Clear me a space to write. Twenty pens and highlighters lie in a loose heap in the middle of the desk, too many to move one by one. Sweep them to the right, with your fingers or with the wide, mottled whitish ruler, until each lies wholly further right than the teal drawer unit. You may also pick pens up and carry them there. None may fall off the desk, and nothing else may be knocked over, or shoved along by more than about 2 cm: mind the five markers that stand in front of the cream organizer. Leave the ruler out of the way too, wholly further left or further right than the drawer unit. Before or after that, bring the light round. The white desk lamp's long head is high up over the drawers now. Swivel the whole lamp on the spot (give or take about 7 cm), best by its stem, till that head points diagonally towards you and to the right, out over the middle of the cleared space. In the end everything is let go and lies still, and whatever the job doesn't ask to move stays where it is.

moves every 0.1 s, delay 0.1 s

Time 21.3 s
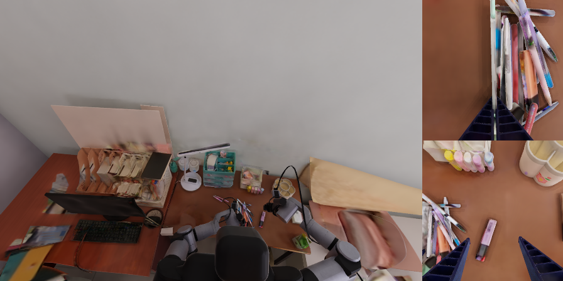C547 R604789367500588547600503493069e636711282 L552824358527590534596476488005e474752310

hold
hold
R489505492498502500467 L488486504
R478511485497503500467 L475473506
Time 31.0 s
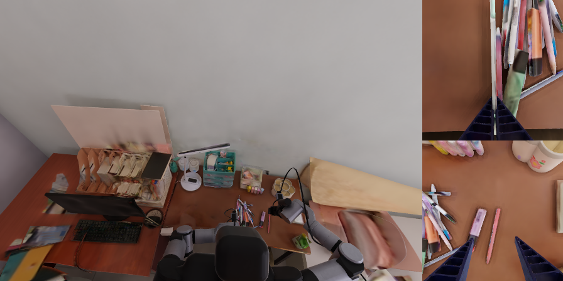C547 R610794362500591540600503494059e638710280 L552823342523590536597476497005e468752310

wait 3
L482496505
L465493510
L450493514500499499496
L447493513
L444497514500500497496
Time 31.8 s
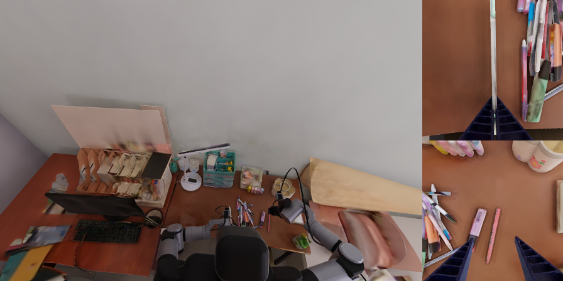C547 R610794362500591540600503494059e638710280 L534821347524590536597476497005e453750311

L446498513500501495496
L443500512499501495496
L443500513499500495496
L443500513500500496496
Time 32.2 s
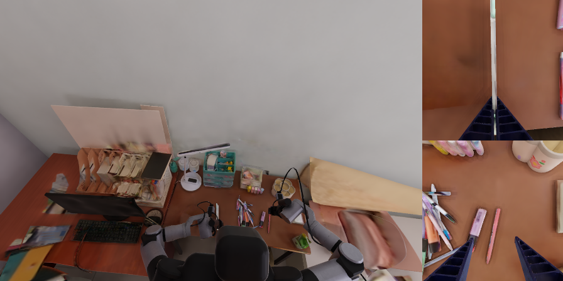C547 R610794362500591540600503494059e638710280 L511820353531588535595469495005e430743307

L443500513500500496496
L443500513500500496496
L441500515500499496496e467476480
L441501514500499496496e473477482
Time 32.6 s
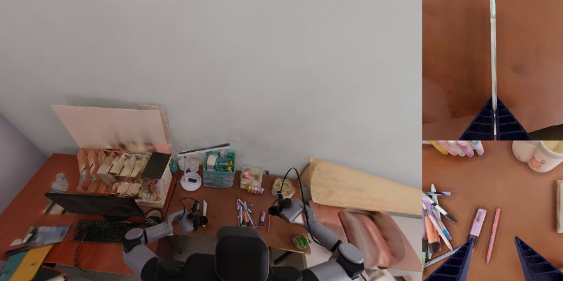C547 R610794362500591540600503494059e638710280 L489820358537586534592462493005e414733300

L440501515500499496496
L442504514500499497496
L444508512500499497496
L457511506499498497496
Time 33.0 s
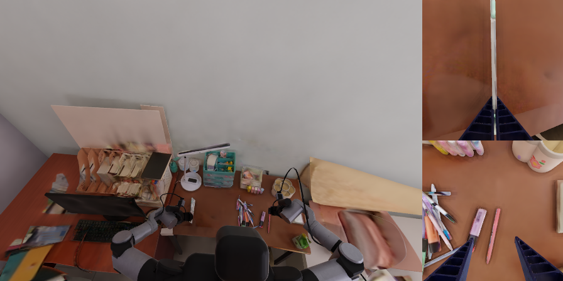C547 R610794362500591540600503494059e638710280 L467821363544583533589456492005e407726296

L467510504500497498496
L485505501
L494503500
hold
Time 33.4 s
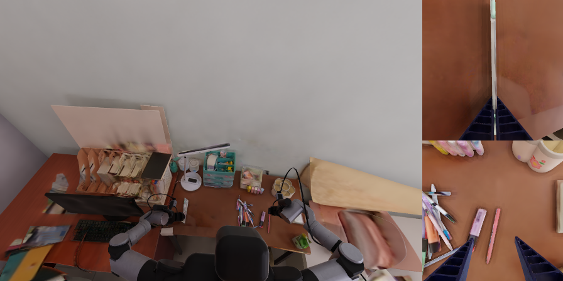C547 R610794362500591540600503494059e638710280 L459824364545583534589455494005e406726293

hold
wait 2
L498497500500500500520
L497494500500500500520
L496492500500500500535
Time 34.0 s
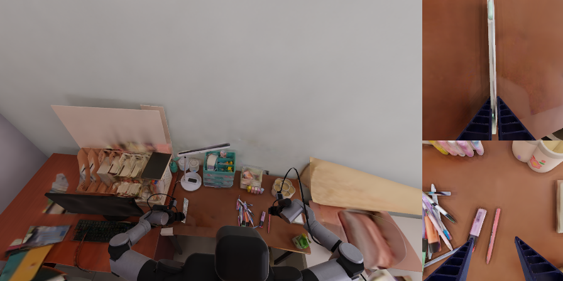C547 R610794362500591540600503494059e638710280 L459822365545583535589455494022e405725293

L497493499499500500522
L495491500499500500532
L494488502500500500522
L495476511501500501522
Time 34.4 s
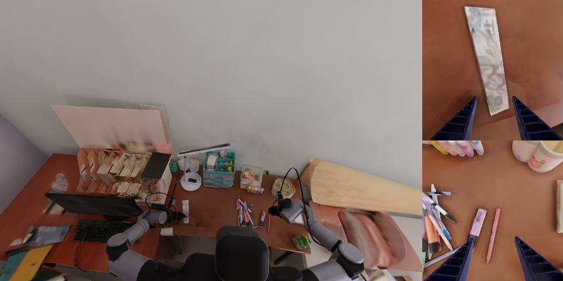C547 R610794362500591540600503494059e638710280 L457819365545583534589454495063e404722293

L498466516501499502512
L502464526506495506507
L503478519507495506500
L508481517507495507500
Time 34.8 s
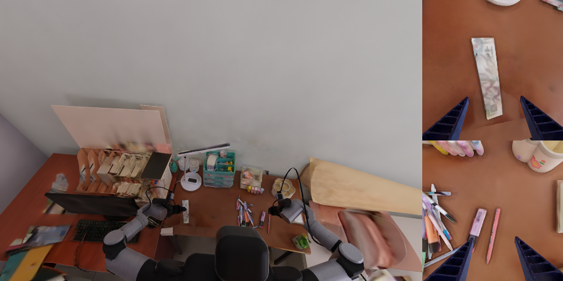C547 R610794362500591540600503494059e638710280 L456807373537583542592460498075e403716295

L503486514505495506500
L508477524509494508500
L504474532511488513500
L513465539514488513500
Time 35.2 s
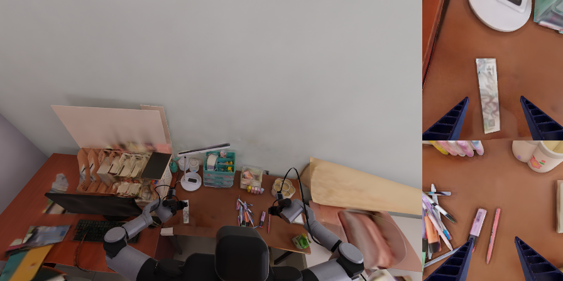C547 R610794362500591540600503494059e638710280 L456800383518581555596474508075e406716299

L512466538514488513500
L510467538513487513500
L510467538513487513500e534523529
L508468538513487513500e540520530
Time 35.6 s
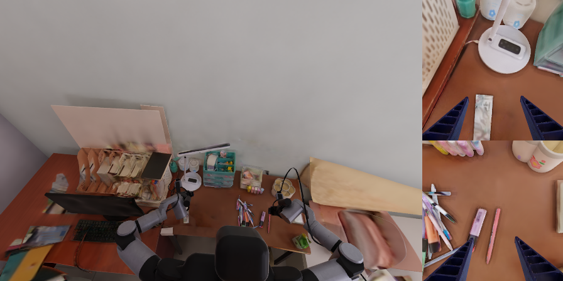C547 R610794362500591540600503494059e638710280 L460786399490570571597490523075e417723310

L507469537513486513500
L506468538513486514500
L507469537513486514500
L505470535512487513500
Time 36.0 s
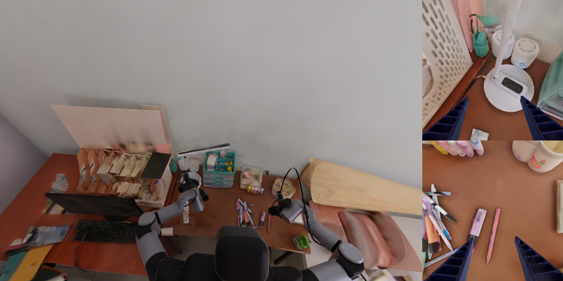C547 R610794362500591540600503494059e638710280 L463774414463550578591502541075e436728321

L504472533511488512500
L500478524508491509500
L500485515505494506500
L498493507503496503500
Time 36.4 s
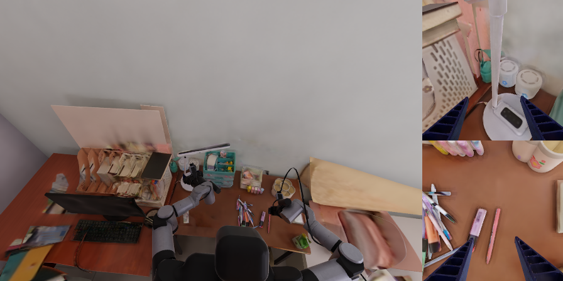C547 R610794362500591540600503494059e638710280 L464765424448536577584508553075e452727327

L500497502
L499499500
hold
hold
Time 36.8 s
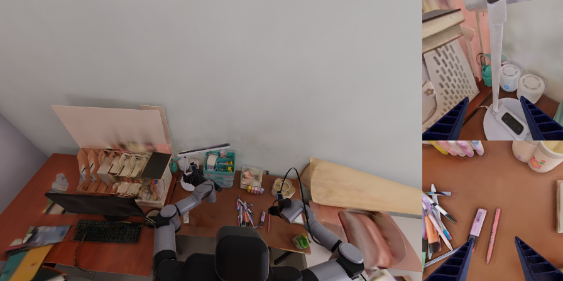C547 R610794362500591540600503494059e638710280 L464765425447534577584508554075e455727328

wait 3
L494503509500500500467
L489507517500500500467
L485509520499499501480
L485510521
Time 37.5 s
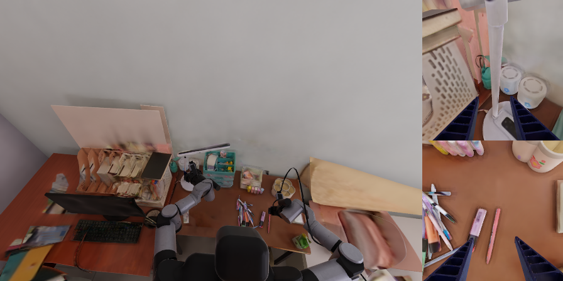C547 R610794362500591540600503494059e638710280 L461767430447534577584508554043e458727328

L487509518500498500500
L488507514
L494503507500499500460
L496501502500500500460
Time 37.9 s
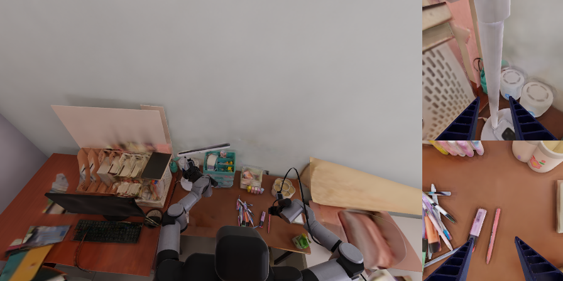C547 R610794362500591540600503494059e638710280 L457770436445534576583508556029e464726329

L500501500500500500472
L499501500500500500487
L499501500500500500487
L499501500500500500487
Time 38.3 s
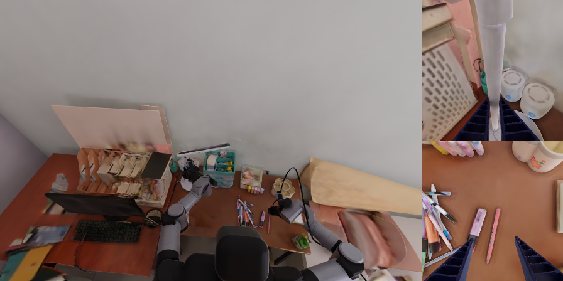C547 R610794362500591540600503494059e638710280 L457770436445534577583508555015e461726328

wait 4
L499500500500504500490
L499500500500508500490
L501501499499513500490
L504501499499517500490
L504500499500518500490
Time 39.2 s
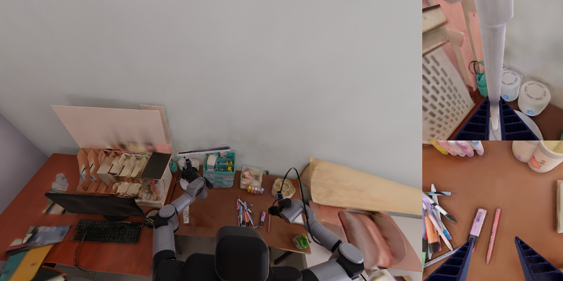C547 R610794362500591540600503494059e638710280 L456770437459535584591508541014e449726326

L505500498500519500490
L505501498500519500490
L504501498500518500490
L504501498500518500490
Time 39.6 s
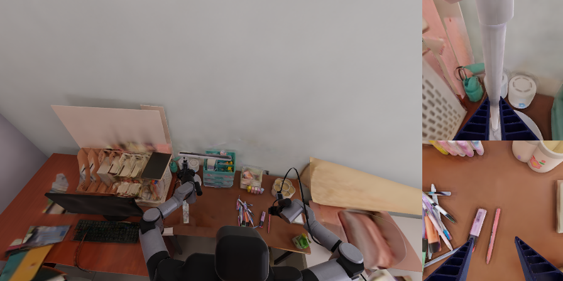C547 R610794362500591540600503494059e638710280 L457770436483534592599508515015e433724321

L504500498500518500490
L504501498499518500490
L504501498499518500490
L503500498500517500490
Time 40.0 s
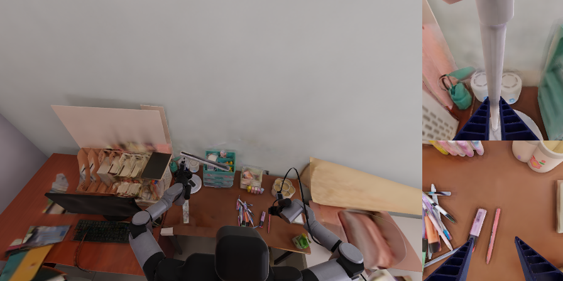C547 R610794362500591540600503494059e638710280 L460770436509535593599508488015e423721317

L502500498500517500490
L502501498500518500490
L502501499500517500490
L501500499500513500490
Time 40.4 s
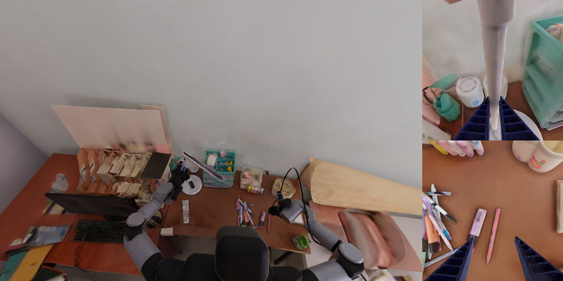C547 R610794362500591540600503494059e638710280 L461770435533534588592508462015e419718315

L501500499500510501490
L500501500500505501490
hold
hold
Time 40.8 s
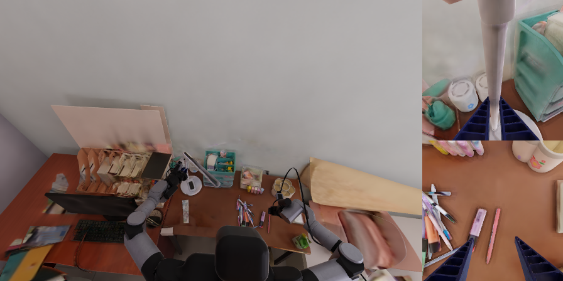C547 R610794362500591540600503494059e638710280 L461770434541535585589508454015e420717315

hold
L500500501500500500528
L500500501500500500528
L501499500500500500522
L502498500500500500505
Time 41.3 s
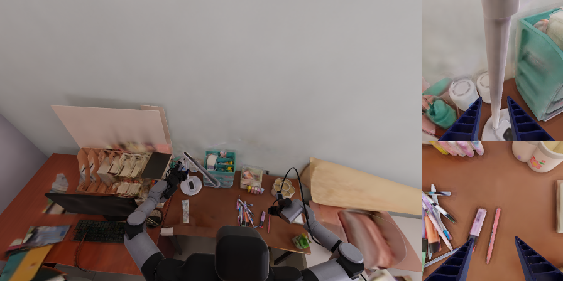C547 R610794362500591540600503494059e638710280 L461771434540535585589508455041e420717316

L501498500
hold
hold
L499492490500495499528
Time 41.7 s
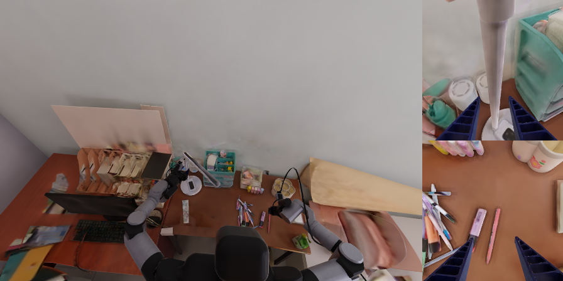C547 R610794362500591540600503494059e638710280 L461770434540535585589508455042e418716314

L497484479500490498528
L500481471499489497516
L502481470499489498500
L502480471499489498500
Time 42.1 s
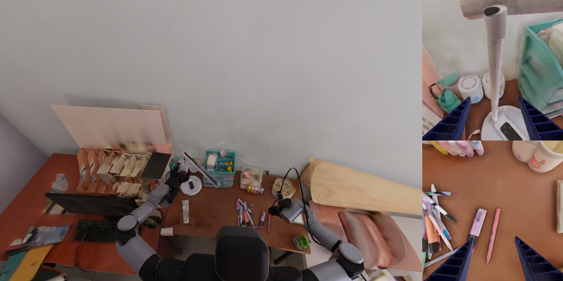C547 R610794362500591540600503494059e638710280 L459762425525534590595506471070e411712308

L501481471499489498500
L501485477500492498500
L502490482500495499500
L500496491
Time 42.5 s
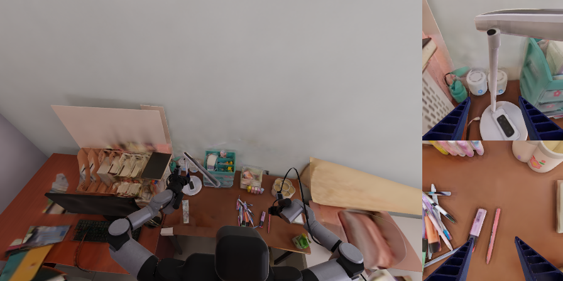C547 R610794362500591540600503494059e638710280 L458756416514534593599504483070e408708304

L500499497
hold
hold
hold
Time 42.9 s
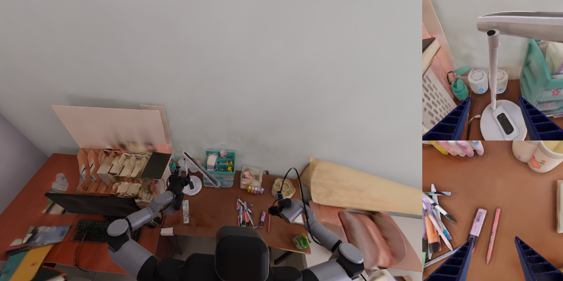C547 R610794362500591540600503494059e638710280 L459755416514534593599504484070e407708304

hold
hold
hold
hold
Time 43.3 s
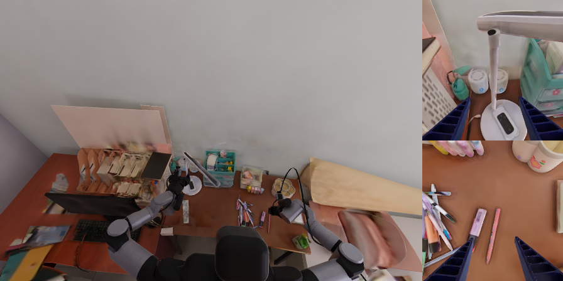C547 R610794362500591540600503494059e638710280 L458756416514534593599504484070e407708304

hold
hold
hold
hold
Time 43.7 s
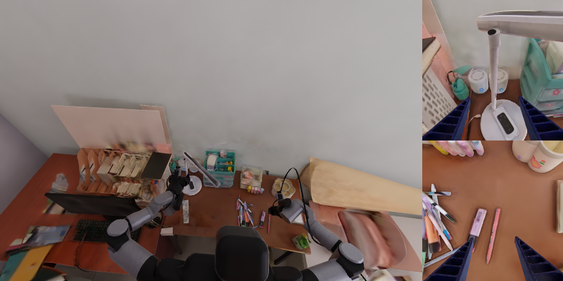C547 R610794362500591540600503494059e638710280 L458756415514534593599504484070e407708304

hold
hold
hold
hold
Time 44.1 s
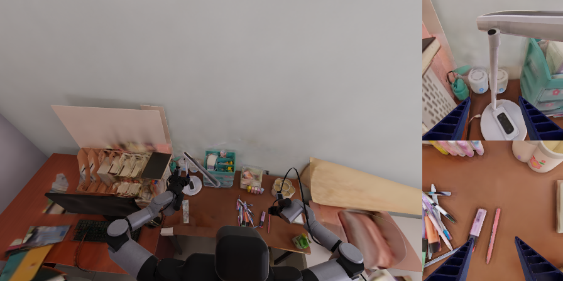C547 R610794362500591540600503494059e638710280 L458756415514534593599504484070e407708304

done
